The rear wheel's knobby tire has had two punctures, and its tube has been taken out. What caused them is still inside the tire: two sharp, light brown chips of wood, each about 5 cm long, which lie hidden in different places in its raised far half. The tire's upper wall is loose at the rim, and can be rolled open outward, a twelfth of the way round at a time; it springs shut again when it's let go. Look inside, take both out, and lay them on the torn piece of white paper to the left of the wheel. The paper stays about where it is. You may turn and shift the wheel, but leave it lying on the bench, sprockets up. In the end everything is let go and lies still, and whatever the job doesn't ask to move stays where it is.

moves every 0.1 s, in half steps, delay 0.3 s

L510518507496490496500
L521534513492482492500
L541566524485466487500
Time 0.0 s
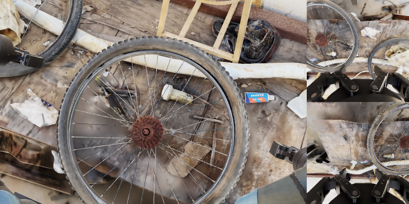C563 R586695315522586545408503539087 L417697386520587546408500540087

L552582531481458483500
L562600537477448479495
L564602539475446477495
L566604539475446477494
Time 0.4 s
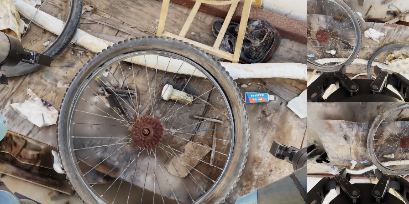C563 R586695315522586545408503539087 L423707390518589542403509522087

L566604539475446477500
L564602539475446477500
L564604537475446477500
L562604539477448477500
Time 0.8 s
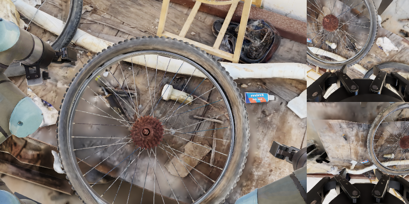C563 R586695315522586545408503539087 L435726397518592534404524486081

L560606539477450479500
L546604540483464485500
L534604536490480493500
L518586531498494498500
